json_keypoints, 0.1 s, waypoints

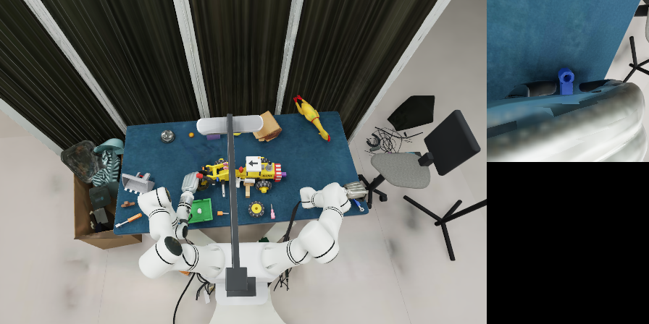R 301 -563 14, 5 -26 -97, 33 -91 26, 30, tips -6 90 124, -20 116 148, -18 82 83, -33 77 73, -53 77 67. L 412 148 55, 26 -73 -63, 97 20 16, 8, tips -6 99 127, 14 107 156, 19 77 104, 39 77 99, 54 76 80. Camera -154 7 1356, 45 -3 -89, -6 -100 0
{"right": {"points": [295.3, -532.6, 129.4, 293.2, -540.8, 7.2, 309.7, -585.8, 19.9], "thumb": [-6.3, 89.6, 123.5], "index": [-19.7, 115.8, 148.3], "middle": [-18.0, 82.2, 82.6], "ring": [-32.6, 77.3, 73.1], "little": [-52.5, 77.2, 67.4]}, "left": {"points": [380.5, 236.7, 129.8, 425.0, 151.3, 56.8, 398.2, 145.7, 52.3], "thumb": [-6.2, 98.9, 127.4], "index": [14.4, 107.5, 155.7], "middle": [19.5, 76.8, 104.5], "ring": [39.0, 77.0, 98.8], "little": [54.2, 75.6, 80.5]}}

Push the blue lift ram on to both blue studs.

{"right": {"points": [295.9, -532.0, 125.8, 296.3, -546.7, 5.7, 307.0, -575.7, 13.5], "thumb": [-5.0, 93.0, 117.2], "index": [-19.6, 108.5, 145.6]}, "left": {"points": [379.2, 237.4, 128.8, 421.4, 151.2, 56.2, 402.2, 146.9, 52.8], "thumb": [-6.0, 98.2, 128.8], "index": [14.5, 106.1, 155.0], "ring": [39.0, 76.9, 98.6]}}
